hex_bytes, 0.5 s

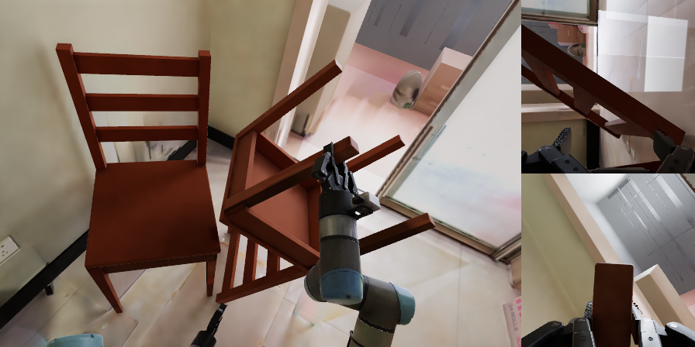R 251 476 518, 6 -19 98, 84 54 6, 38. L 59 1290 419, 41 19 89, -9 98 -17, 87. Camera 1447, 12 74 67, 99 -16 0

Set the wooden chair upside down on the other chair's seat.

7D37BC7FC800800800FEF800800800800800800002
